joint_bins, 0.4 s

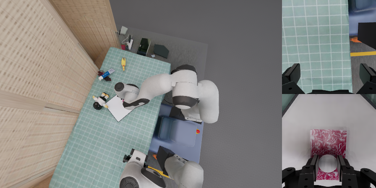R joints 12 33 -1 -114 2 147 44, 597 -134 30, 0 1 -100, -98 -19 0, 27. L joints -1 -41 0 -155 -1 113 46, 322 247 296, -3 -1 -100, -100 2 3, 85. Camera 368 44 1076, 10 -25 -96, -93 -36 0

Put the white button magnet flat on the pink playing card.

127 128 129 128 127 128 129 0 128 128 128 128 128 128 128 255
